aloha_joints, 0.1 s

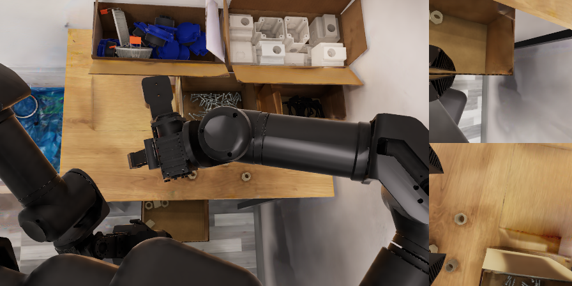R joints 69 -169 -70 -112 -173 22 -60, 296 84 66, 8 10 -99, 53 -84 -4, 91. L joints 88 139 27 -150 68 8 49, 131 14 -59, 21 -61 -76, -94 -34 1, 4. Camera 143 50 865, 26 -7 -96, 30 -94 15
[1.540, 2.434, 0.479, -2.616, 1.195, 0.135, 0.862, 0.04, 1.196, -2.944, -1.214, -1.962, -3.012, 0.380, -1.042, 0.96]

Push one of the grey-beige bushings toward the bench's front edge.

[1.540, 2.434, 0.479, -2.616, 1.195, 0.135, 0.862, 0.00, 1.255, -2.931, -1.230, -1.953, -2.955, 0.353, -1.066, 0.51]
